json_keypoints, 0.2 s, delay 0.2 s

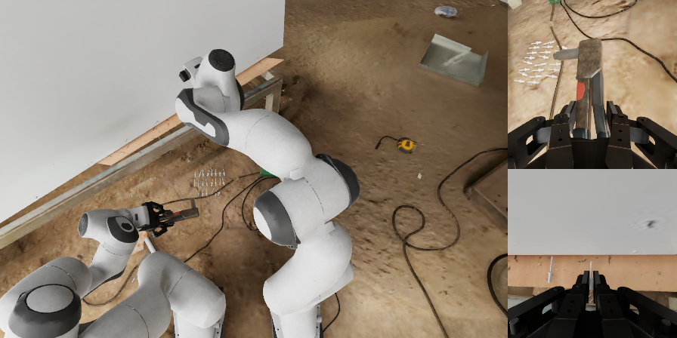R 606 143 408, 38 33 -86, 64 -77 -1, 5. L 307 287 105, 35 -56 -75, -94 -19 -29, 35. Camera -176 -9 1205, 53 -3 -85, -6 -100 0
{"right": {"points": [559.9, 103.5, 511.6, 597.7, 153.0, 408.3, 613.7, 133.9, 408.0]}, "left": {"points": [265.2, 354.8, 195.1, 281.0, 282.1, 96.9, 332.7, 292.5, 113.0]}}

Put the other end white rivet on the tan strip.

{"right": {"points": [560.7, 112.4, 505.3, 600.8, 159.7, 402.1, 613.6, 144.4, 402.0]}, "left": {"points": [302.1, 317.0, 161.2, 323.9, 247.7, 65.2, 343.1, 249.4, 70.4]}}
